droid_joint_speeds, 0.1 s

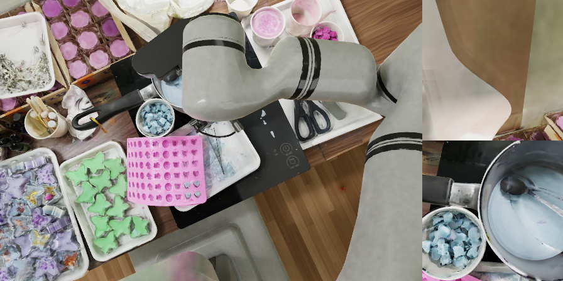R joints 41 80 -116 -113 -111 -102 232, 250 -210 142, 0 0 -100, 18 -98 0, 30. L joints -22 -115 51 72 131 58 -131, 531 322 150, 80 -23 -56, -28 -96 -1, 66. Camera 164 -171 771, 8 -2 -100, -42 -91 -1

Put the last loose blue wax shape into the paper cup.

[-0.06, 0.04, -0.02, 0.07, -0.07, 0.03, 0.06, 0.53, 0.00, 0.00, 0.00, 0.00, 0.00, 0.00, 0.00, 0.00]
